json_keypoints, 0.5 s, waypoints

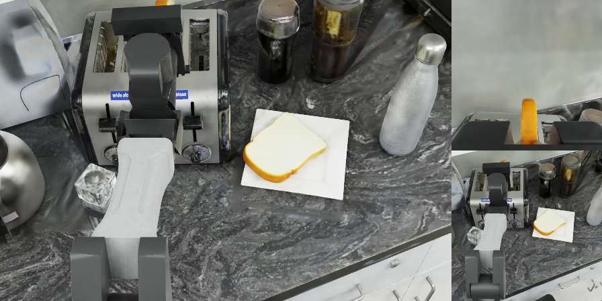R 488 -280 257, 88 -47 1, -47 -88 4, 9. Camera -192 -15 905, 53 -29 -79, -50 -87 -1
{"arm": {"points": [382.3, -223.8, 256.2, 495.0, -267.6, 256.6, 481.2, -293.3, 257.7]}}

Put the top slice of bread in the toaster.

{"arm": {"points": [388.2, -227.0, 235.2, 500.2, -271.3, 225.6, 486.6, -296.8, 228.3]}}
